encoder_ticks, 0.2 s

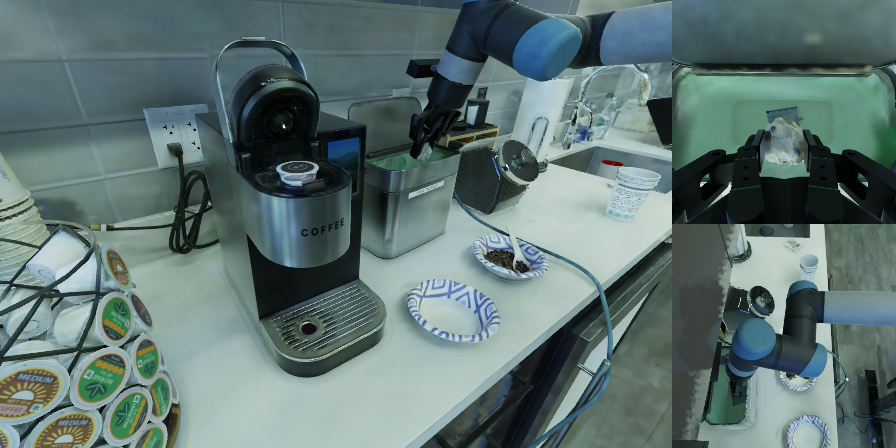R joints -183 -54 61 -116 -87 -8, 818 106 234, 33 3 -95, 9 -100 0, 32. Camera 332 640 435, 73 -47 -49, -54 -84 1
-32,1432,2742,732,1057,1961,32

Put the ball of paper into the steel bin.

-23,1557,2686,723,1044,1967,33
